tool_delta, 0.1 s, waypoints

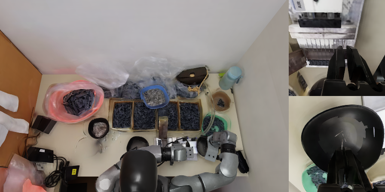R 331 1077 176, 0 100 -2, -95 0 32, 0. L 142 1078 127, -1 100 0, -1 0 -100, 6. Camera 1120, 0 92 39, 100 0 0

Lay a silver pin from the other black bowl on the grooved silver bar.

R500508478499498500499 L496499485499500499499
